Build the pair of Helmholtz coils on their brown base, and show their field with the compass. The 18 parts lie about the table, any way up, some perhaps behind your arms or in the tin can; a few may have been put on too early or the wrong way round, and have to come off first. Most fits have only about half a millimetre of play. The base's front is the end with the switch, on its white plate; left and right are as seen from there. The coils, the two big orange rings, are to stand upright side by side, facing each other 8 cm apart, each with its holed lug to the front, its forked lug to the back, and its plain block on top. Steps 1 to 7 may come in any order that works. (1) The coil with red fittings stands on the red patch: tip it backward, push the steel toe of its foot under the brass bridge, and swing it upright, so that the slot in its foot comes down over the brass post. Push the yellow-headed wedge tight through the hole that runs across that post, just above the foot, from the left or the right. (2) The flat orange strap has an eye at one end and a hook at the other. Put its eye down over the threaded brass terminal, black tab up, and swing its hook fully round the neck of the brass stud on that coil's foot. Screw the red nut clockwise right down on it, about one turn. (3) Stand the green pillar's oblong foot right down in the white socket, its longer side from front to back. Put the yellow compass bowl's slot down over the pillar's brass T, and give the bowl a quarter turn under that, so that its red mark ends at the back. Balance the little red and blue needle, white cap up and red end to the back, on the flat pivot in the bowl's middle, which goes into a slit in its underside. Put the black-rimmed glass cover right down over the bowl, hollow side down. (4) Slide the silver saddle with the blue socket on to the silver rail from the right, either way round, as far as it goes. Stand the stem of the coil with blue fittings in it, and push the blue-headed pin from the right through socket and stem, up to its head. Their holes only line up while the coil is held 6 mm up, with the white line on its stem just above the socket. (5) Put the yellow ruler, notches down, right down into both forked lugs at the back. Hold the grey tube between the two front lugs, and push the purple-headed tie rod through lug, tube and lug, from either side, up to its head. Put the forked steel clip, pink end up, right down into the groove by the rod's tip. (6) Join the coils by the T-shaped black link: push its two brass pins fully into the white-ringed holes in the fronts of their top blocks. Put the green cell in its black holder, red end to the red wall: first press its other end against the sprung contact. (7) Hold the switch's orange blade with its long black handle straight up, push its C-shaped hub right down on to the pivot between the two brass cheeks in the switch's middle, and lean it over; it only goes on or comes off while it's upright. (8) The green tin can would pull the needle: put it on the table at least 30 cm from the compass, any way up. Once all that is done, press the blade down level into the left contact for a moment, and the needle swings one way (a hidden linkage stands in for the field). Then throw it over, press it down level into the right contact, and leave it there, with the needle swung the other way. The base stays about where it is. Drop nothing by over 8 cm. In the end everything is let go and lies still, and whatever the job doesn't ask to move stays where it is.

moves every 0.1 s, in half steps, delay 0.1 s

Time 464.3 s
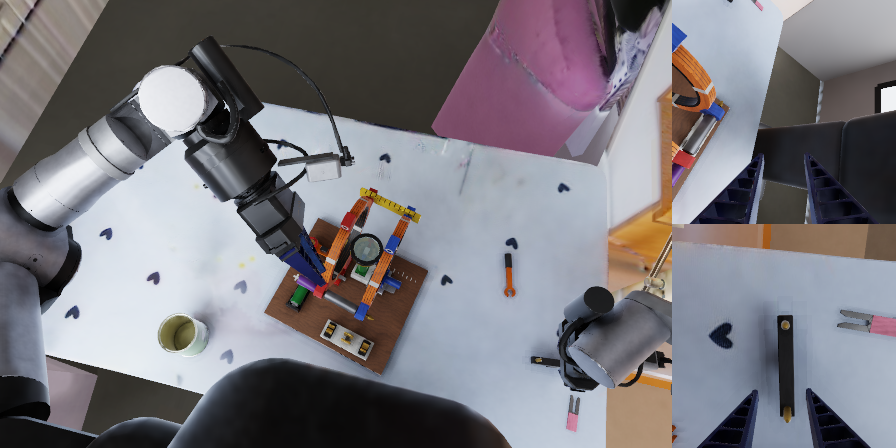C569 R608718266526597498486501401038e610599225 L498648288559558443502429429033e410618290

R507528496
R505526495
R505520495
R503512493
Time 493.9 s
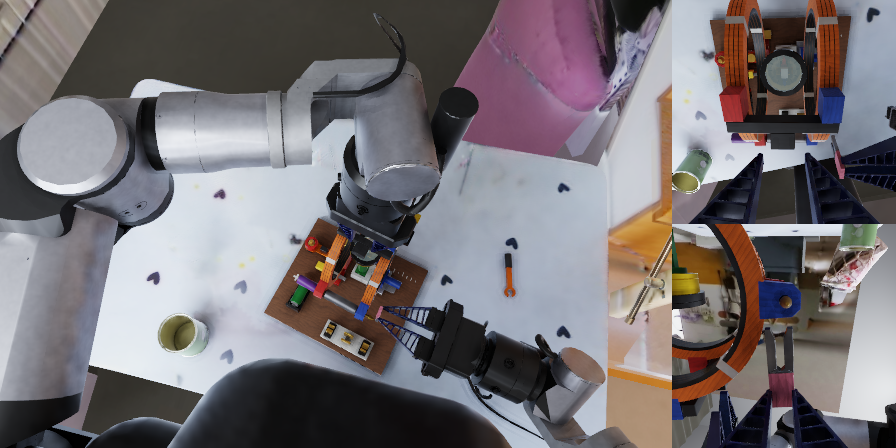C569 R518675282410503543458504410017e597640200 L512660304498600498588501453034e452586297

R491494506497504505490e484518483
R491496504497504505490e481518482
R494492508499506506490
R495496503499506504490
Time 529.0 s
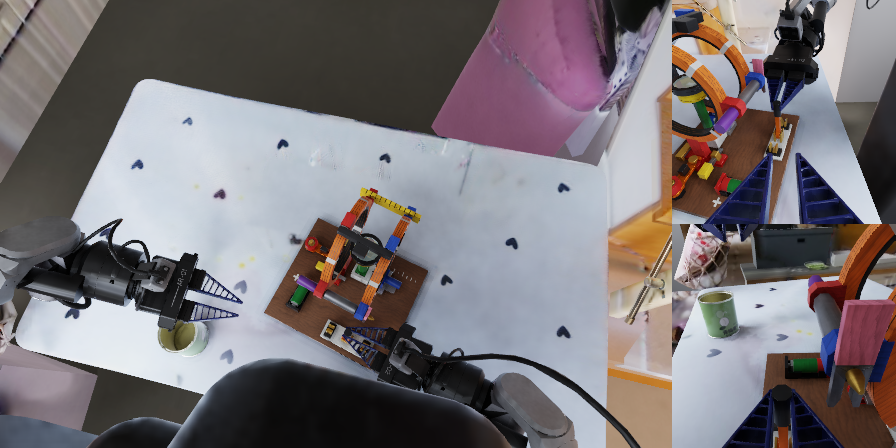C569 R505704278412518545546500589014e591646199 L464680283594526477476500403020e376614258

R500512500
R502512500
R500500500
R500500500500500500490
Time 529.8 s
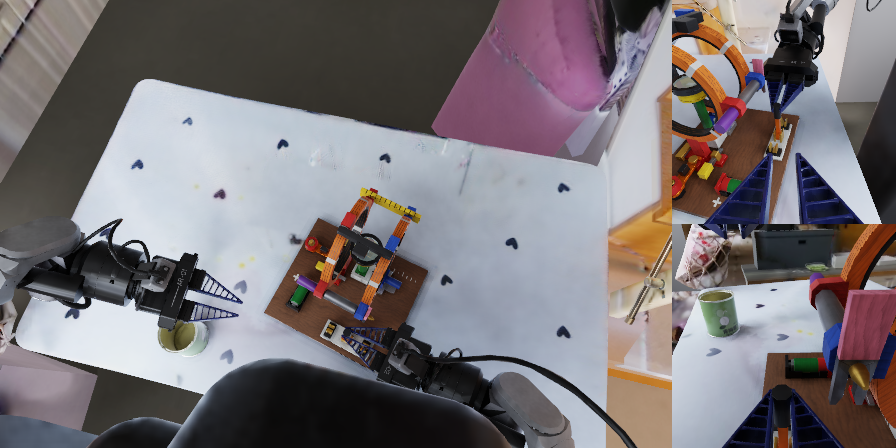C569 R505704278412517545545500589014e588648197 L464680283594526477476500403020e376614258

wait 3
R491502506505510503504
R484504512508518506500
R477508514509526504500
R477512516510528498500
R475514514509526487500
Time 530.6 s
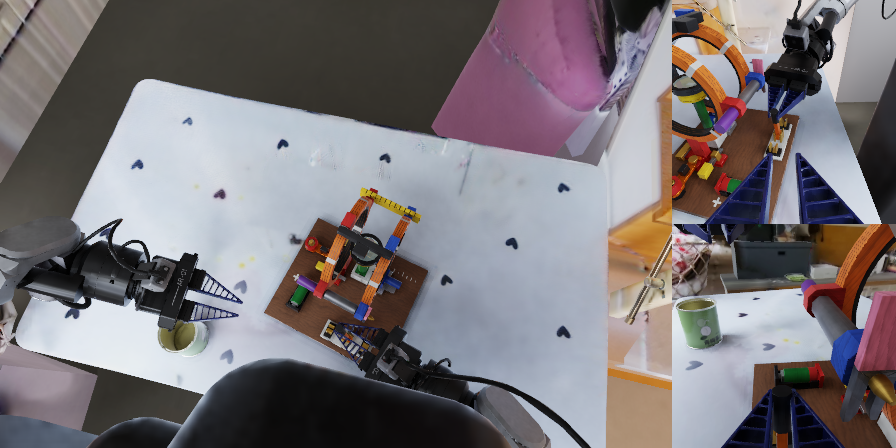C569 R500705281420511559558494581015e580653191 L464680283594526477476500403020e376614258

R475516514508524480504
R477520514516520480500
R478520511521514485500
R490516509512508491500
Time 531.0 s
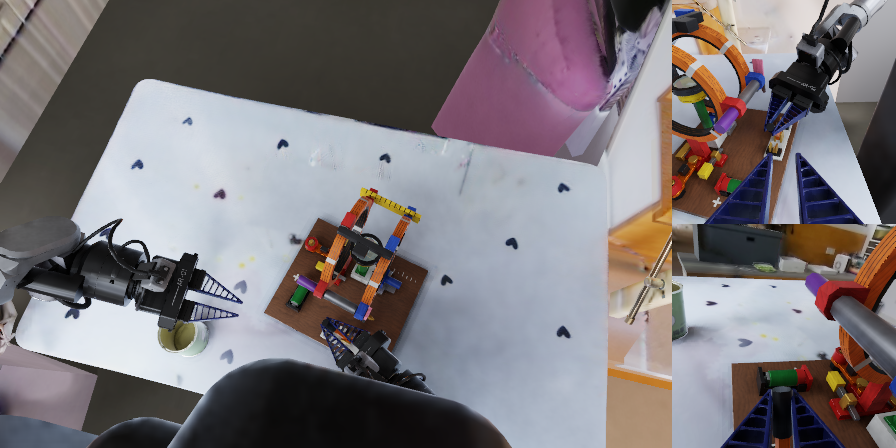C569 R495708284430513570567476571015e568657184 L464680283594526477476500403020e376614258

R493516506509506487500
R493516504511504485500
R493516504509504487500
R497514503505502488500
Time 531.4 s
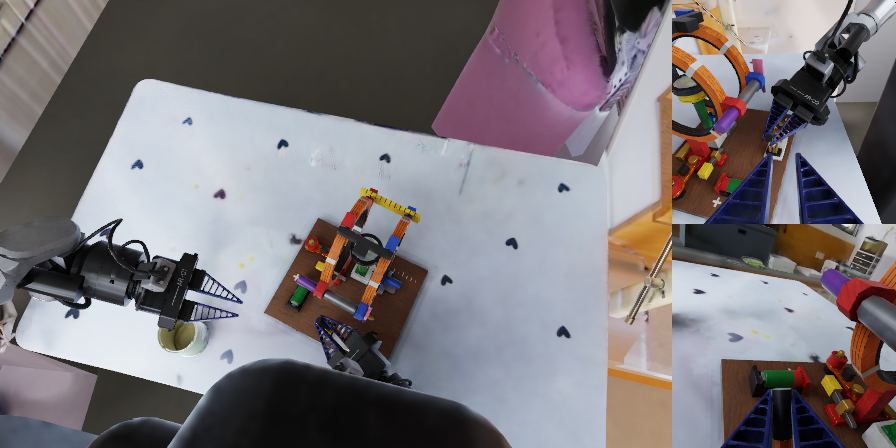C569 R493711286433514573566465567015e560659182 L464680283594526477476500403020e376614258

R497512503504502489500
R497512503505502488500
R496512501507502488500
R496512501505502488500
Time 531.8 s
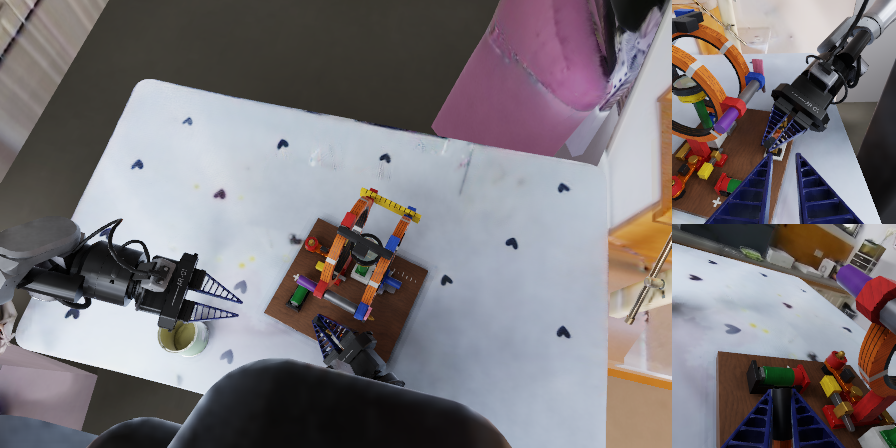C569 R491713286435516575563457564015e557660182 L464680283594526477476500403020e376614258

R500508500503502493500
R502504500
R501504498
R501504498
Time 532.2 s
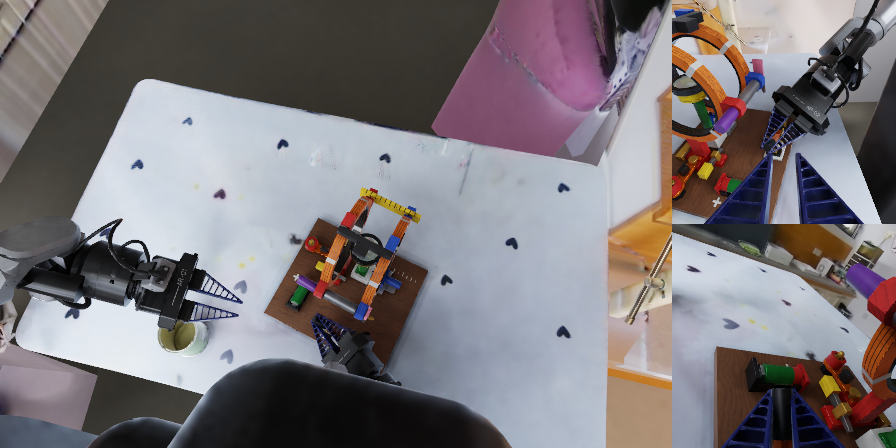C569 R491713287436516575563454563015e555660181 L464680283594526477476500403020e376614258

R501502498
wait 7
R500508500495500495500
R498512500493498487500
R498510500495498489500
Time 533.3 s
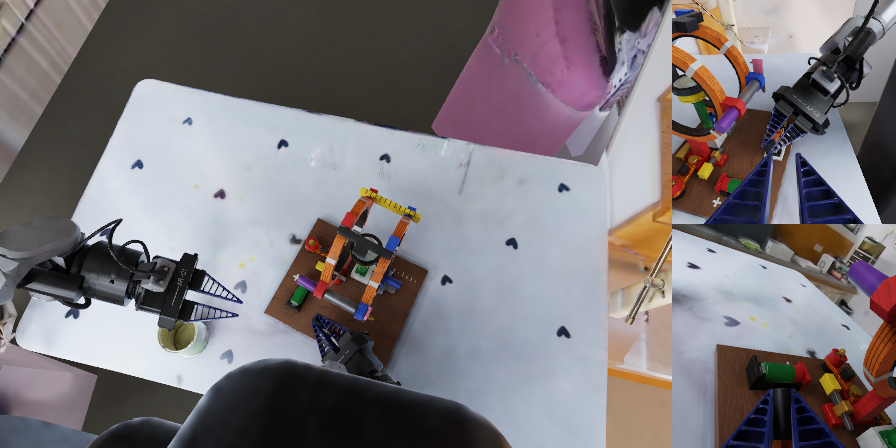C569 R491714287437521575561454565015e557660182 L464680283594526477476500403020e376614258

R498510500496498491500
R499514502493498487500
R499512502493498489500
R498510500495498489500
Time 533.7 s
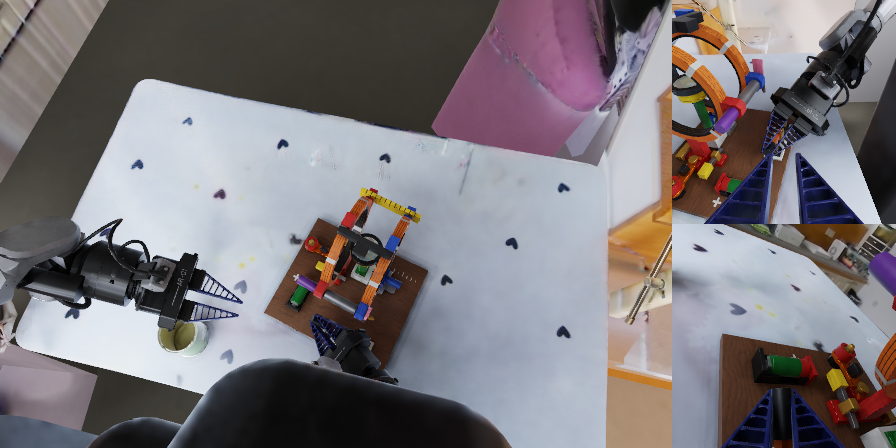C569 R490716287438528573557452567014e563659185 L464680283594526477476500403020e376614258

R499514502493498487500
R498510500496498491500
R498510500494498491500
R499514502491498488500
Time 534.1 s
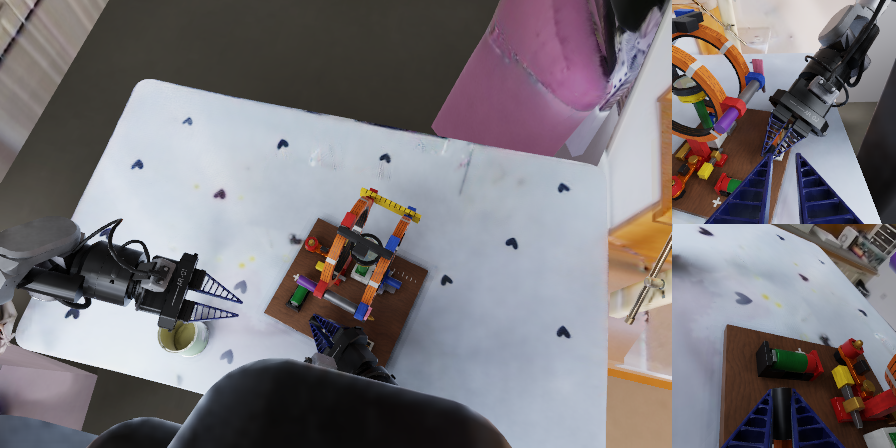C569 R490718287440535571553452569015e569658192 L464680283594526477476500403020e376614258

R498512500487498489500
R500510498486498493500
R500510498486496493500
R500512498486498493500
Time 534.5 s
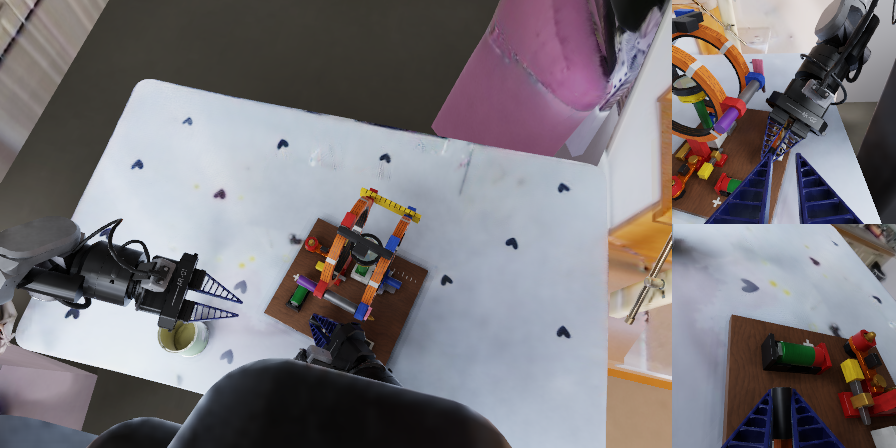C569 R489720287441546567550456575015e576657203 L464680283594526477476500403020e376614258

R500510498488498493500
R500510498486498493500
R500510498486496493500
R500510498486496493500
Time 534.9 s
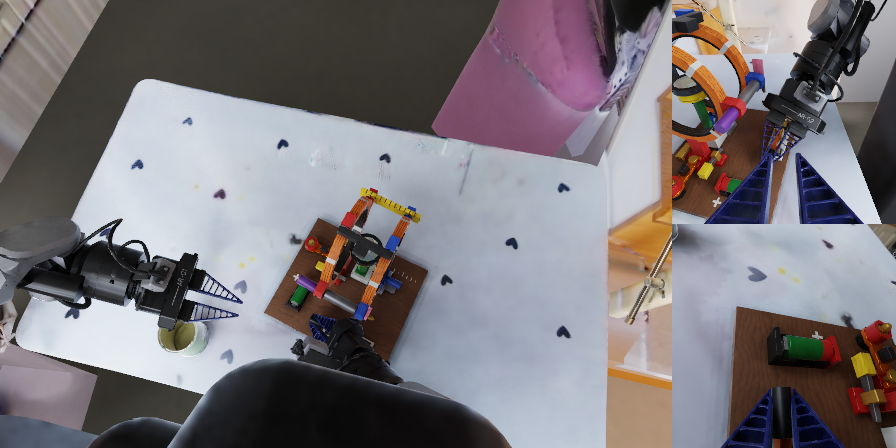C569 R489722287443555561547461579015e580654212 L464680283594526477476500403020e376614258

R500512498490496492500
R500512498494496493500
R500512498495496495500
R500512498495496495500
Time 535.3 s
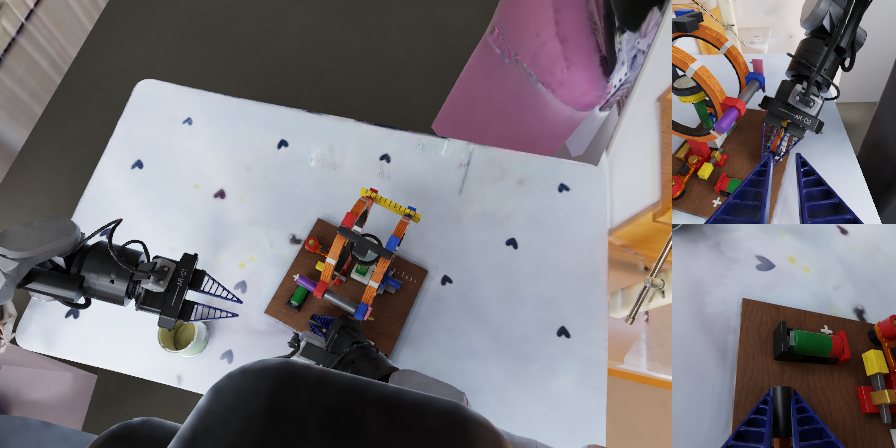C569 R489723287444560557544464582015e581652219 L464680283594526477476500403020e376614258

R500512500495496495500
R500512500495498495500
R500512498495498495500
R500512498495496497500
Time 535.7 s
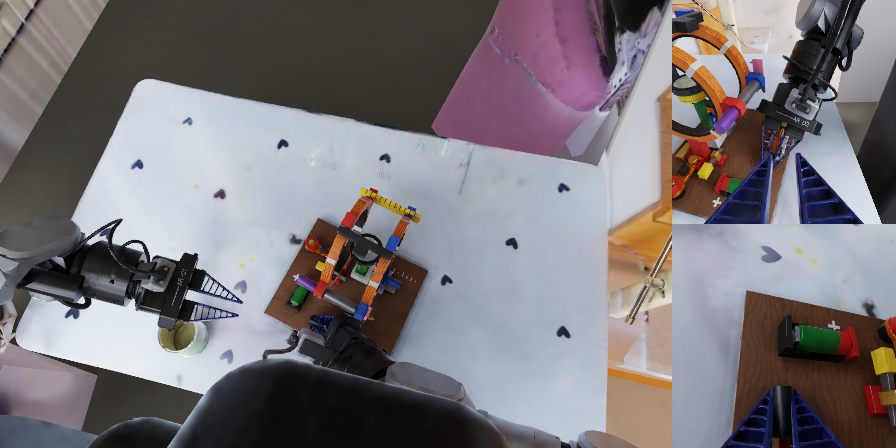C569 R489725287444564554542466584015e581651223 L464680283594526477476500403020e376614258

R500500500500500500500
R500500500500500500500
hold
hold
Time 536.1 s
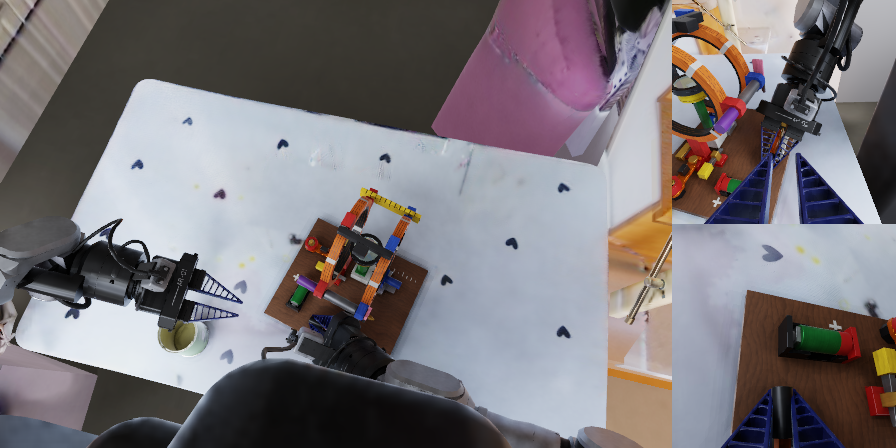C569 R489725287444564553542466584015e581651223 L464680283594526477476500403020e376614258

hold
hold
hold
hold
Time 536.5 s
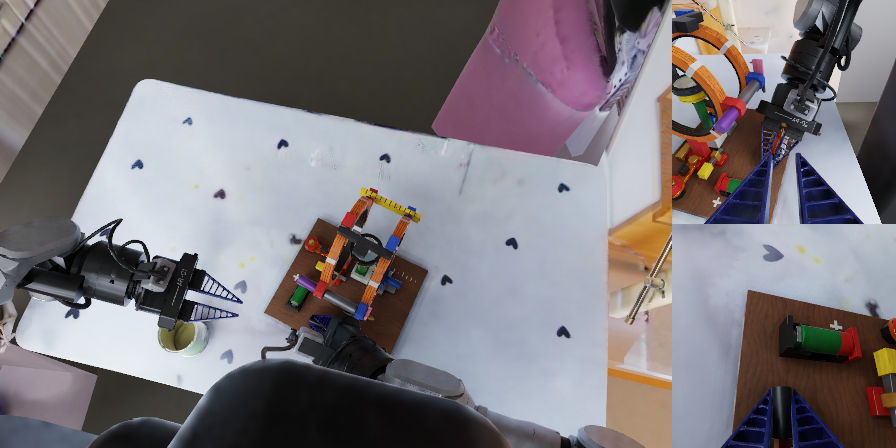C569 R489725287444564553541466585015e581651222 L464680283594526477476500403020e376614258

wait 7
R500492500512502505500
R502484500523504511500
R503476497528506516500
R503474497531508517500
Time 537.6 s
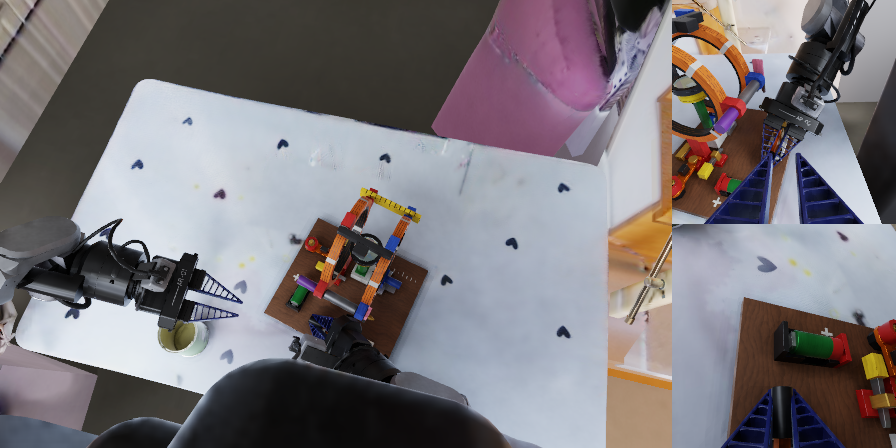C569 R489722287441552562544457578015e577655210 L464680283594526477476500403020e376614258

R503474497528508522500
R505474497524508525500
R509472496521508530500
R513472495519508535500
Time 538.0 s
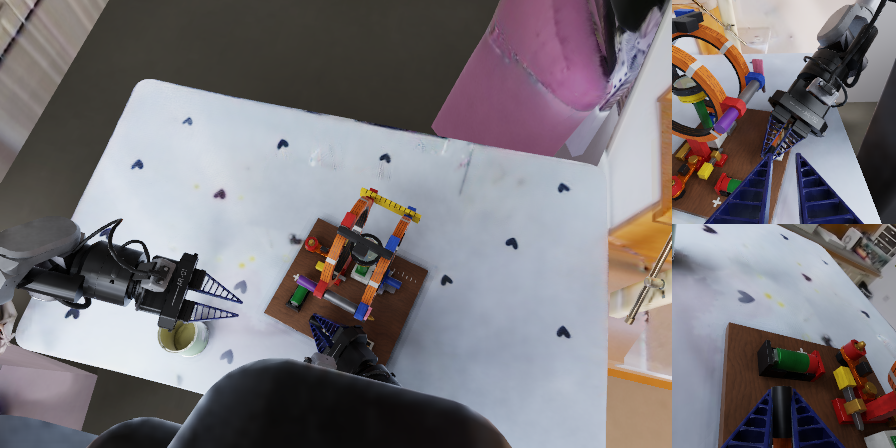C569 R490717287437528572555451567015e566659188 L464680283594526477476500403020e376614258

R517470494502504536500
R520470491490500535500
R522470489482496529500
R524472488478494528500
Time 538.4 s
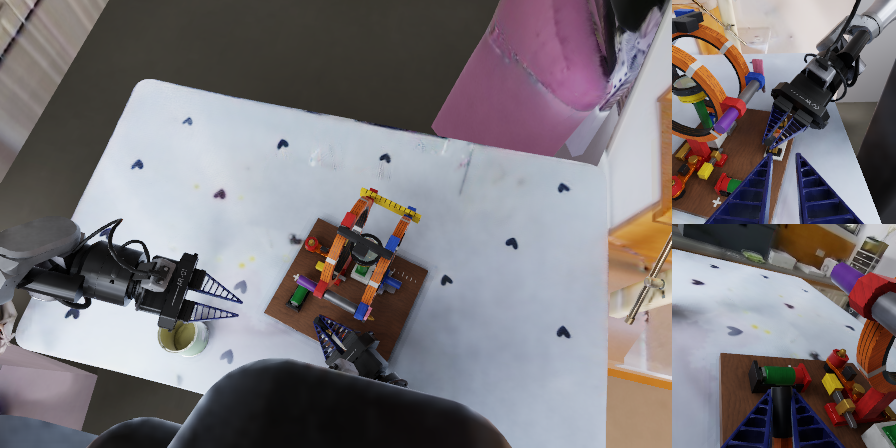C569 R493711285433515572567470568015e561658182 L464680283594526477476500403020e376614258

R525474486479486524500
R527476483478482522500
R531480482484478518500
R531482482490474519500
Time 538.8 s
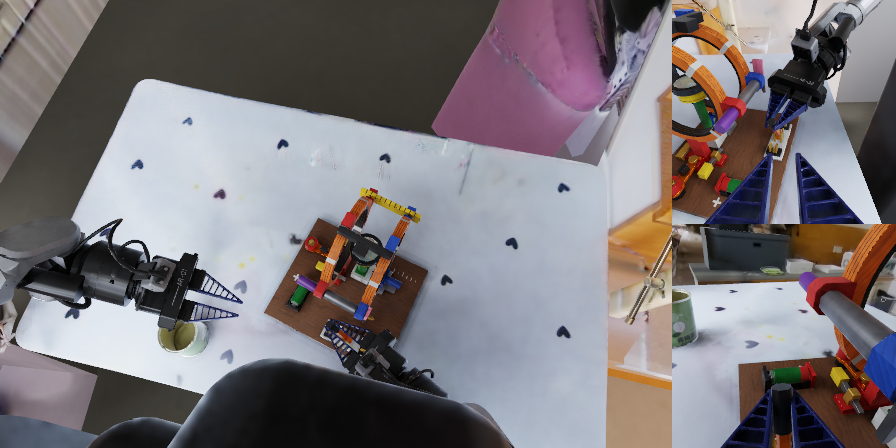C569 R499706282422513562561492579015e576654188 L464680283594526477476500403020e376614258

R533488482487472505500
R535494483484470492500
R542500478488480482500
R549506474491492480500
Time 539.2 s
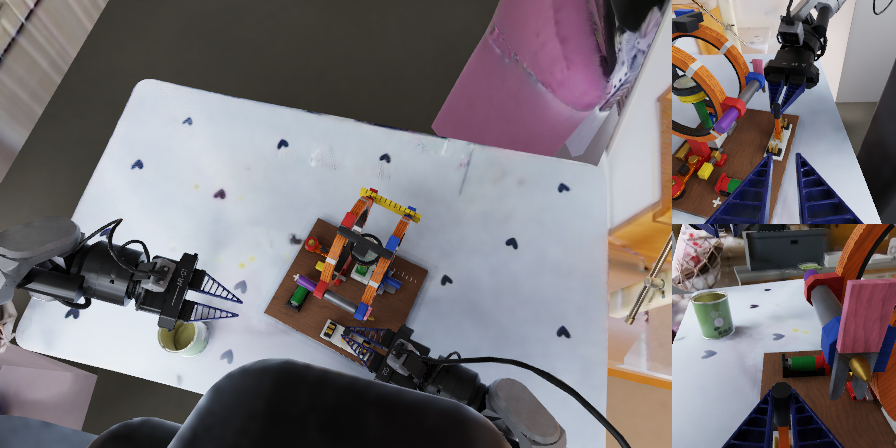C569 R507705277413520545546501589014e589648195 L464680283594526477476500403020e376614258

R553520473495498487500
R551528473
R548544476
R539546481
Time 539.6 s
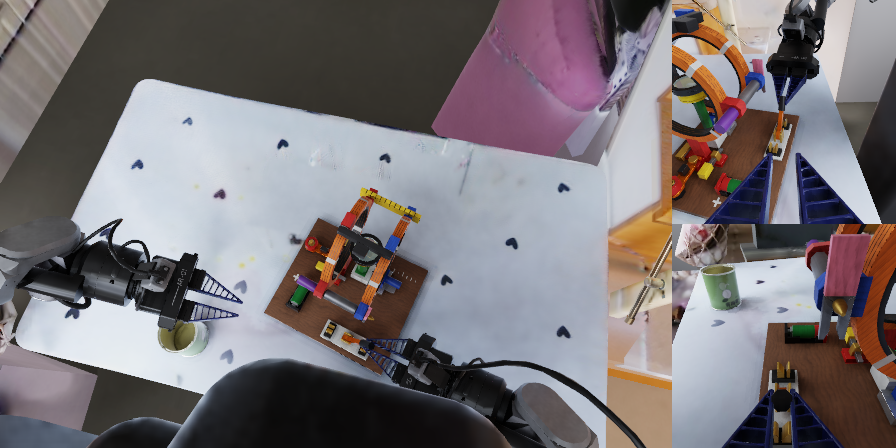C569 R517710272414526543545500589014e593643194 L464680283594526477476500403020e376614258

R524532488
R517528492
R513528493
R511524495
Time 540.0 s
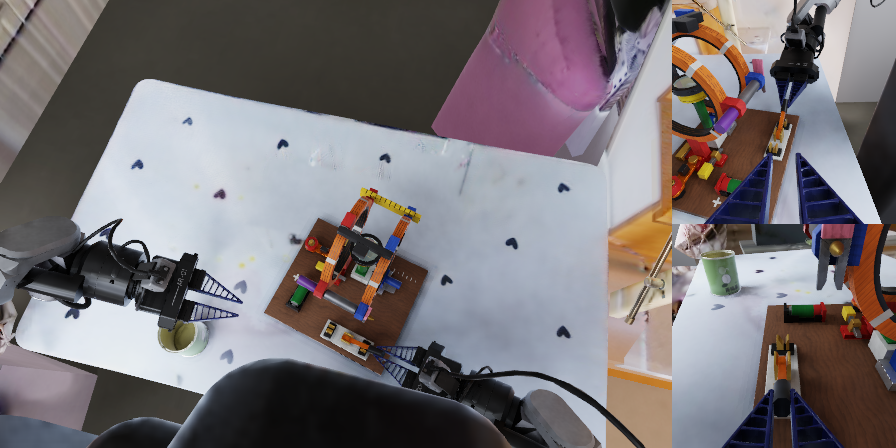C569 R521716270414526544545500589014e591645194 L464680283594526477476500403020e376614258

R506512499500500500514
R502504500500500500507
hold
R499496502
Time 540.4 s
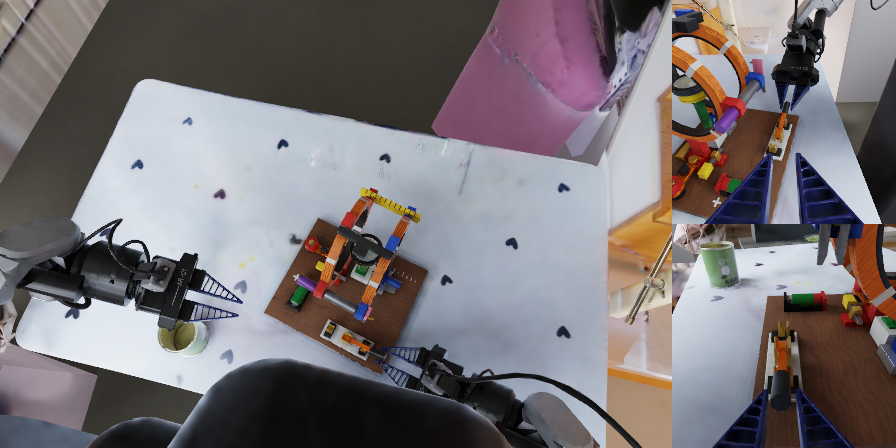C569 R521718270414527544545500589021e590646194 L464680283594526477476500403020e376614258

R499496502
R499496502
R499496502
R500482502
R504468501
R504468499
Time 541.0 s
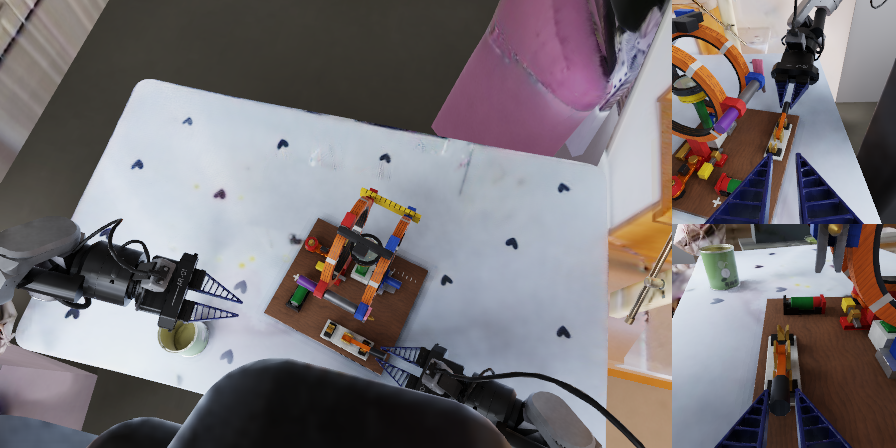C569 R522715270414527544545500589021e591645193 L464680283594526477476500403020e376614258

R501472498
R500484498500500500494e515484501
R500494500500500500494e509492504
R498498499500500500490
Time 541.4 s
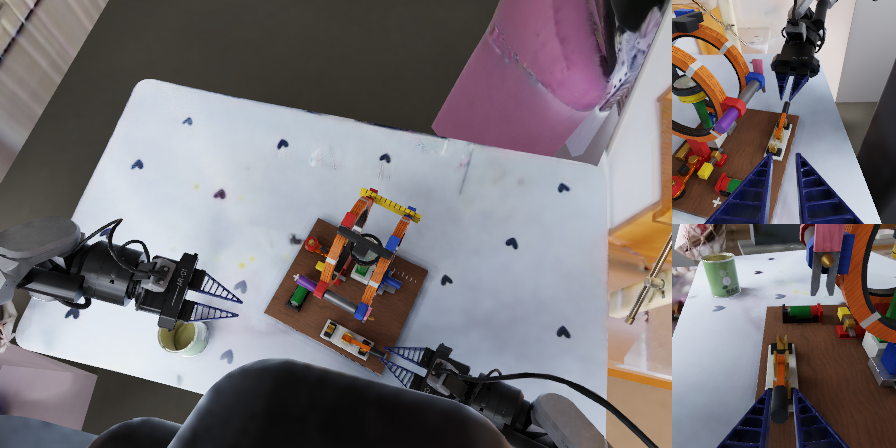C569 R523712269414527544546500589016e594642192 L464680283594526477476500403020e376614258

R499496502502500500492
R498498500502500500494
R500500500500500500495
hold
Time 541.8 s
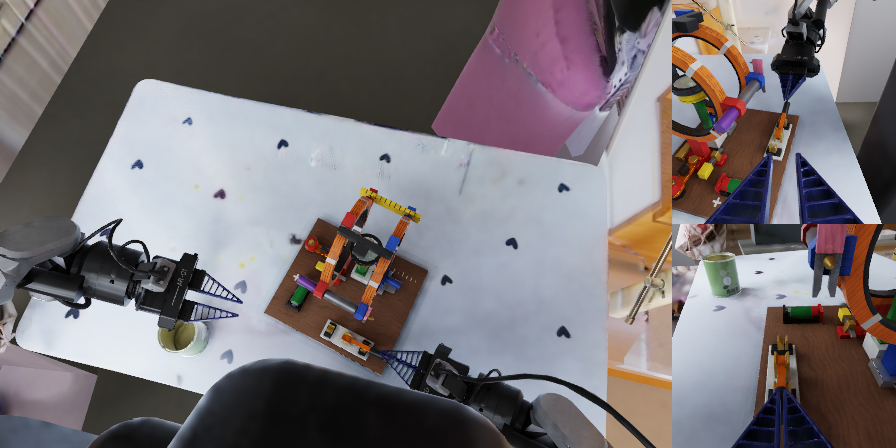C569 R522712269414527544546500589000e594642192 L464680283594526477476500403020e376614258

hold
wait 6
R500504500
R500508500
R500512500
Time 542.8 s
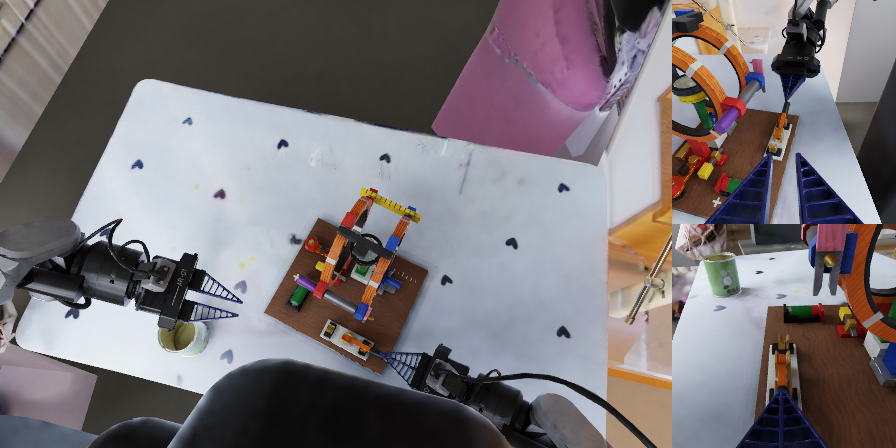C569 R522713269414527544546501589000e594642193 L464680283594526477476500403020e376614258

R500508502
R500508502
R500510500
R500510500
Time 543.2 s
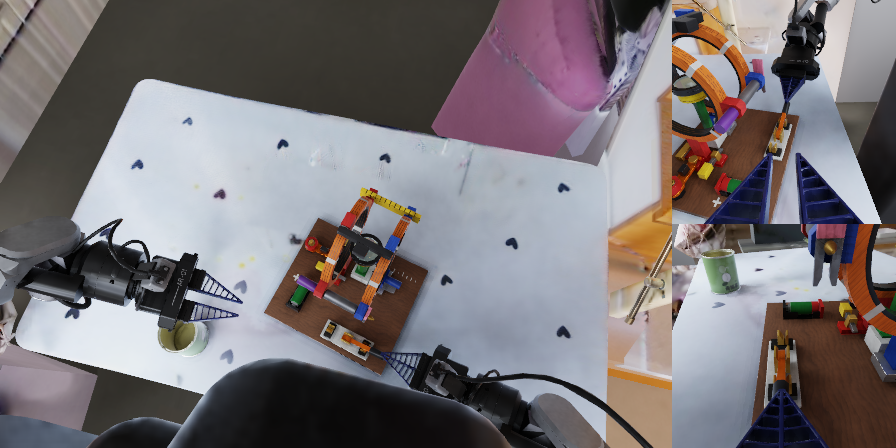C569 R522714269414526544546500589000e593643193 L464680283594526477476500403020e376614258

R502510500
R502512500
R500510500
R500510502
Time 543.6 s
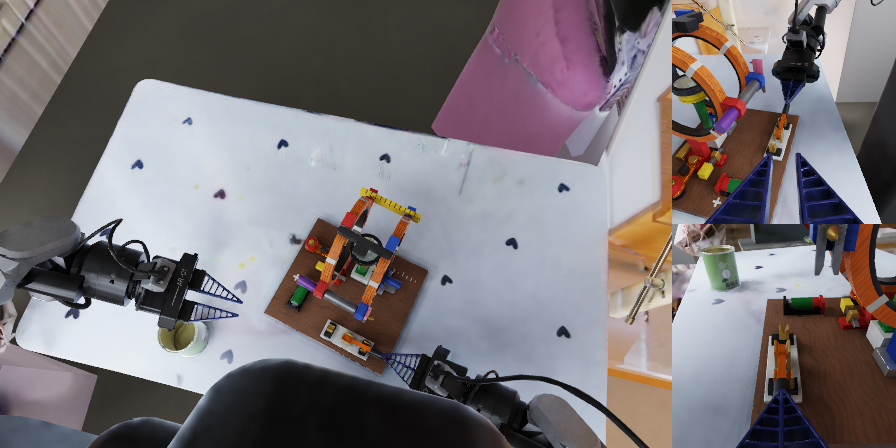C569 R523716269414526544546500589000e592645193 L464680283594526477476500403020e376614258

R502512500
R502510500
R502512500
R502512500
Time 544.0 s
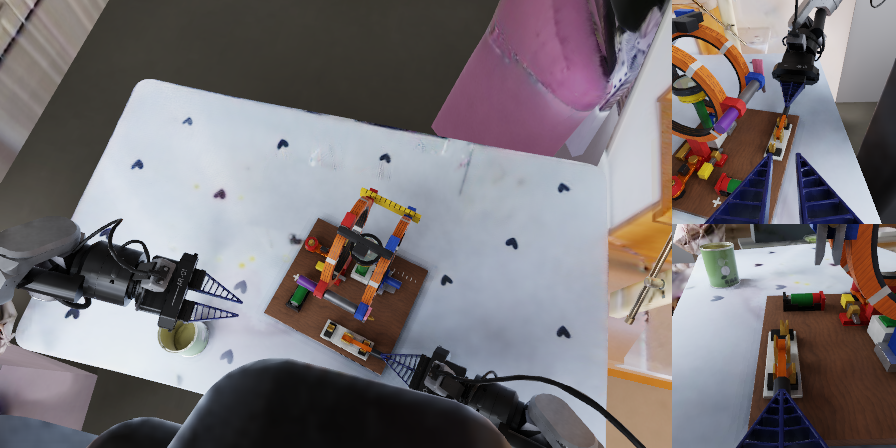C569 R523718269414526544546500589000e591646194 L464680283594526477476500403020e376614258

R500510500
R500508502
R500510502
R500510500
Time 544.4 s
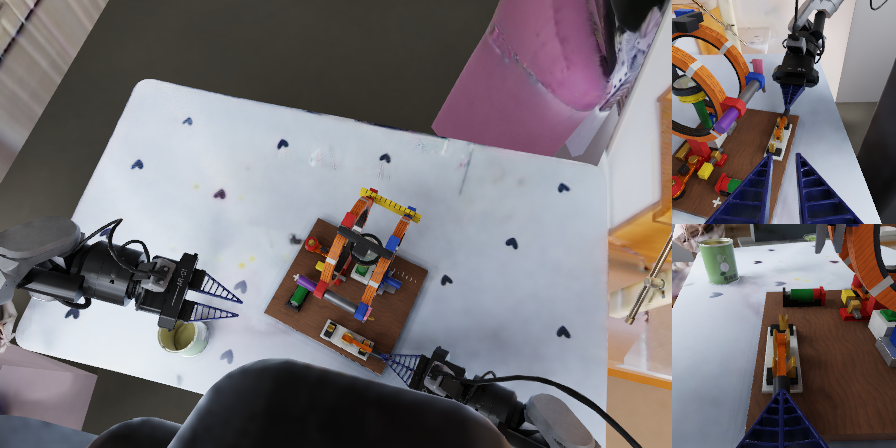C569 R523720269414526544546500589000e590647195 L464680283594526477476500403020e376614258

R500510500
R500510500
R502514500
R500500500500500500500
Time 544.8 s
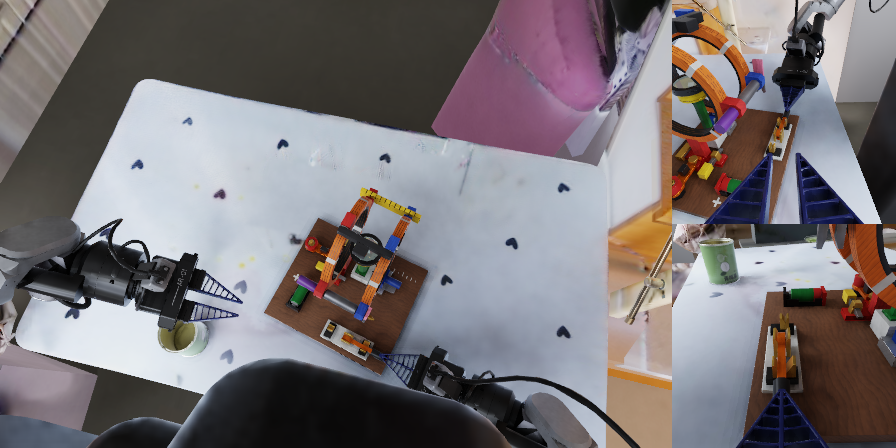C569 R522721269414525544545500589000e589648195 L464680283594526477476500403020e376614258

R500500500
hold
hold
hold
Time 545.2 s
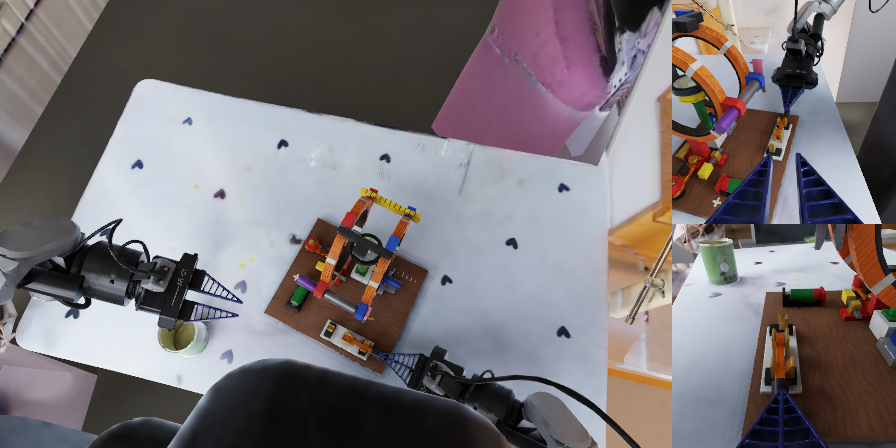C569 R522721270414525544545500589000e590647195 L464680283594526477476500403020e376614258

R503484495500500500540
R505466495500500500540
R518454490500500500529
R526450488500500500509
R531452484
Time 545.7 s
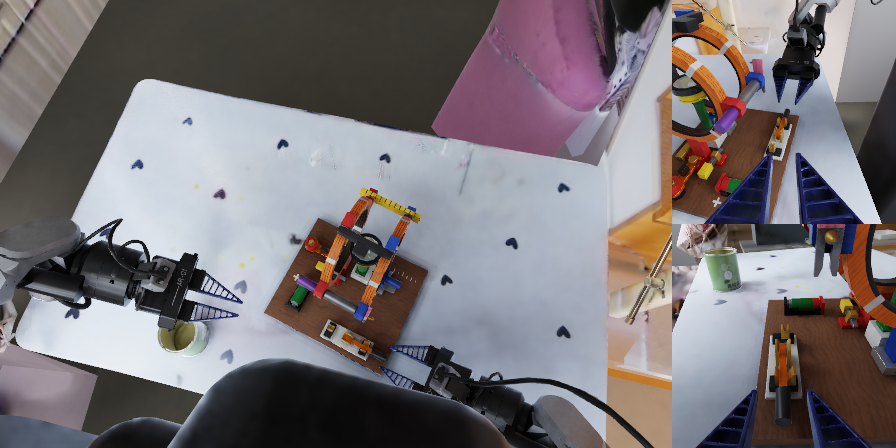C569 R526713267414526544545501589039e594642192 L464680283594526477476500403020e376614258

R529452485
R518472490
R505490497
hold
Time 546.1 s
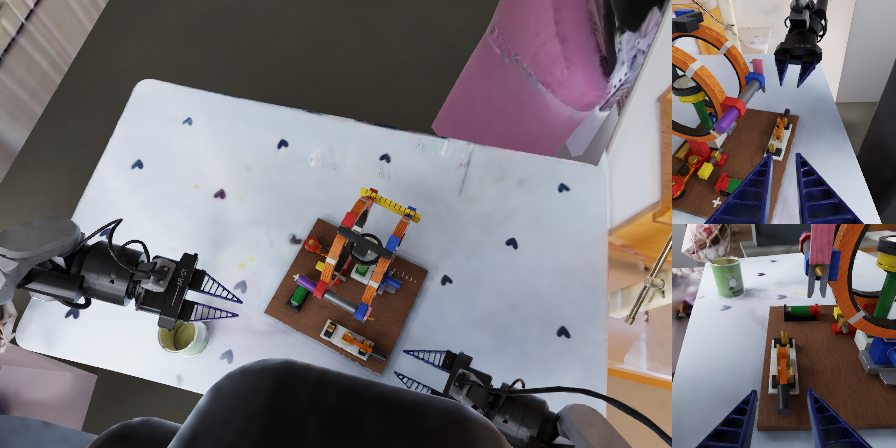C569 R530707265414526544545500589039e598636189 L464680283594526477476500403020e376614258

hold
hold
hold
hold
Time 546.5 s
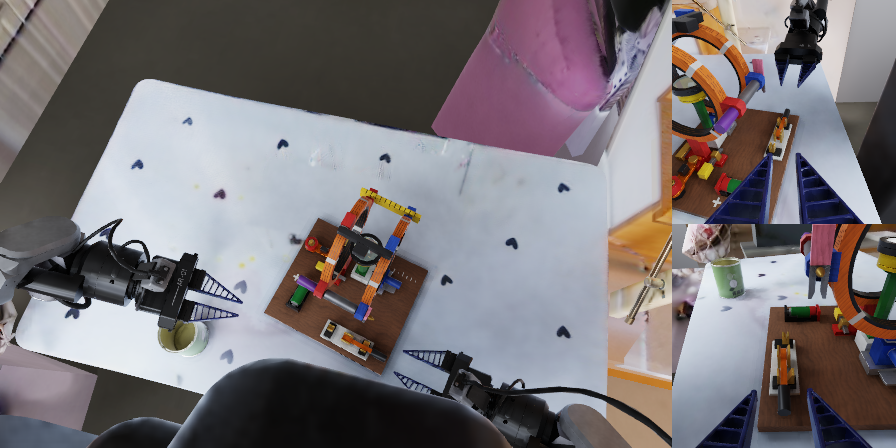C569 R530707265414526544545500589039e598636189 L464680283594526477476500403020e376614258

hold
hold
hold
hold
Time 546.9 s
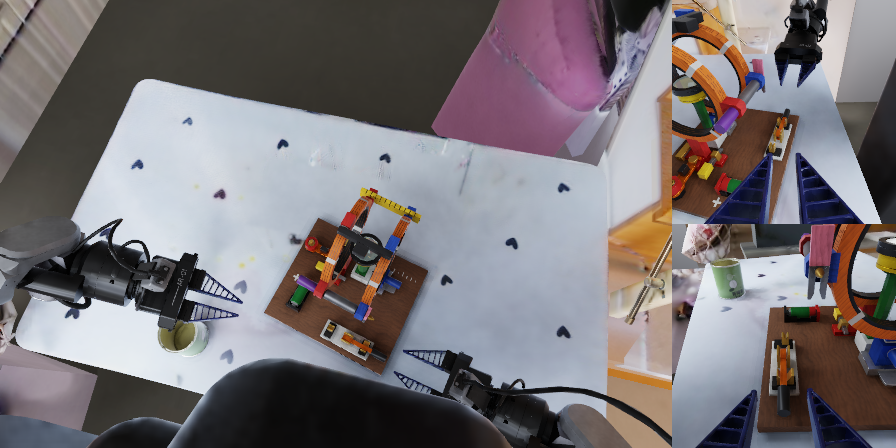C569 R530707265414526544545500589040e598636189 L464680283594526477476500403020e376614258

hold
hold
hold
hold
